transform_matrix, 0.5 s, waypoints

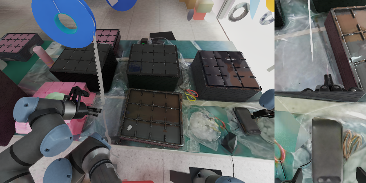R 346 -622 119, 8 1 -100, 12 -99 0, 87. L 289 253 187, 38 -33 -86, -30 -93 22, 2. Camera 66 1 750, 53 9 -84, 9 -99 -4
right matrix: 0.989 0.122 0.082 0.346 0.121 -0.993 0.011 -0.622 0.083 -0.001 -0.997 0.119; gripper: 0.087
left matrix: 0.873 -0.304 0.380 0.289 -0.179 -0.927 -0.330 0.253 0.453 0.220 -0.864 0.187; gripper: 0.002

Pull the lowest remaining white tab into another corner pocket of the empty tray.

right matrix: 0.989 0.122 0.084 0.345 0.121 -0.993 0.012 -0.623 0.085 -0.002 -0.996 0.120; gripper: 0.088
left matrix: 0.866 -0.325 0.381 0.296 -0.200 -0.922 -0.333 0.215 0.459 0.212 -0.863 0.215; gripper: 0.000
